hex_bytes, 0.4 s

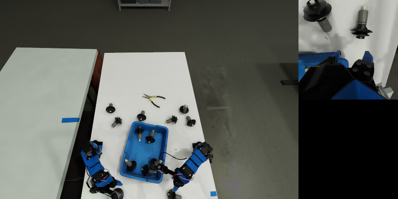R 139 833 9, -21 96 -20, -10 -22 -97, 45. L -150 832 -19, 25 91 -33, -82 2 -56, 46. Camera 954, 2 86 50, 100 -2 0

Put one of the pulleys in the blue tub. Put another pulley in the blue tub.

97E9678B58518DF8BA98284A8978357B8882836979
